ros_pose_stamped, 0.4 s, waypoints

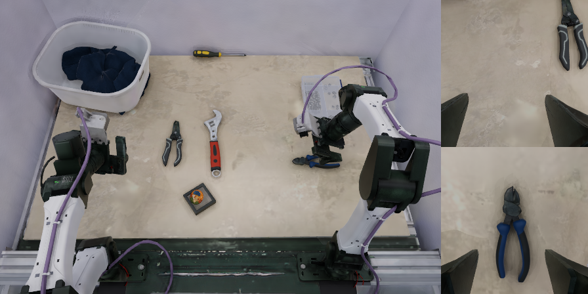R 323 -292 83, -2 44 -90, 100 2 -1, 77. L 273 311 148, 80 -12 -59, -15 -99 0, 87. Camera -162 15 962, 49 -1 -87, -1 -100 1
right_pose: {position: {x: 0.3230, y: -0.2920, z: 0.0832}, orientation: {x: -0.681, y: -0.696, z: -0.155, w: 0.166}}
right_gripper: {position: 0.0766}
left_pose: {position: {x: 0.2732, y: 0.3106, z: 0.1478}, orientation: {x: 0.888, y: -0.068, z: 0.453, w: 0.035}}
left_gripper: {position: 0.0873}

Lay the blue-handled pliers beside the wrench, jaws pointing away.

right_pose: {position: {x: 0.3223, y: -0.2883, z: 0.0238}, orientation: {x: -0.678, y: -0.690, z: -0.172, w: 0.184}}
right_gripper: {position: 0.0765}
left_pose: {position: {x: 0.2733, y: 0.3104, z: 0.1478}, orientation: {x: 0.888, y: -0.069, z: 0.453, w: 0.036}}
left_gripper: {position: 0.0878}
